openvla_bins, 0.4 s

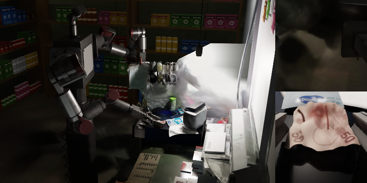R 138 185 1857, 88 40 26, 12 34 -93, 67. L 44 -106 2346, 2 95 32, -11 32 -94, 82. Camera 832, 0 -94 -34

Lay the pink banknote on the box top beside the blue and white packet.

128 133 130 129 129 129 254 128 128 128 128 128 128 253
